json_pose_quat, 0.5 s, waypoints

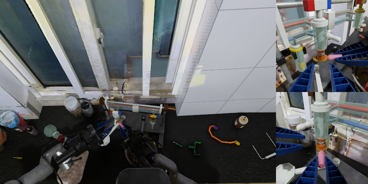R 420 72 172, 78 58 -24, 60 -80 2, 13. L 424 141 190, 60 -79 -15, -80 -60 0, 29. Camera 45 -24 1316, 45 1 -89, -1 -100 -2
{"right": {"position": [0.420, 0.072, 0.172], "rotation": [0.186, -0.747, -0.255, -0.586], "gripper": 0.013}, "left": {"position": [0.424, 0.141, 0.190], "rotation": [0.291, 0.678, -0.337, 0.586], "gripper": 0.029}}

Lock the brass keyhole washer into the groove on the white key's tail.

{"right": {"position": [0.421, 0.074, 0.172], "rotation": [0.190, -0.749, -0.252, -0.582], "gripper": 0.000}, "left": {"position": [0.423, 0.141, 0.189], "gripper": 0.030}}
